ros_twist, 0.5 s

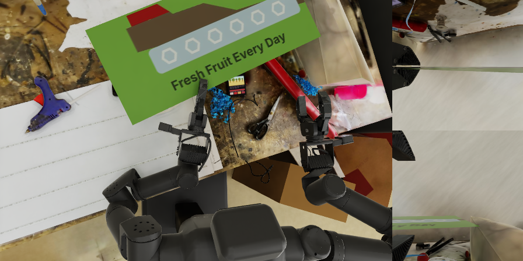R 463 -309 282, 99 10 3, 3 0 -100, 106. L 490 39 206, 99 -16 -2, 2 0 100, 4. Camera 299 200 1066, 3 -16 -99, 0 -99 16

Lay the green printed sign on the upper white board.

right_twist: {linear: {x: -0.005, y: -0.039, z: 0.007}, angular: {x: 0.00, y: 0.02, z: 0.00}}
right_gripper: {position: 0.106}
left_twist: {linear: {x: 0.000, y: 0.000, z: 0.000}, angular: {x: 0.00, y: 0.00, z: 0.00}}
left_gripper: {position: 0.000}
